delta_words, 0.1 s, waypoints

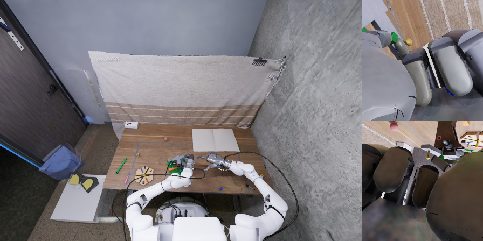R 186 1120 538, -72 69 -7, 47 41 -78, 92, tips -25 -114 238, -28 -219 239, 4 -138 136, 28 -137 128, 36 -151 114. L 37 1137 588, -65 45 61, 66 -7 75, 6, tips -48 160 216, -47 172 217, -24 140 124, -1 144 121, 16 150 113. Camera 1317, 1 74 67, 100 -1 0

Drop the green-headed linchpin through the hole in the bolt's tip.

R left 1 up 1 tipaway 0 open 2t500500500i500501500m500500500r500500500 L right 2 down 6 near 1 tipaway 0 close 6t500500500i500500500
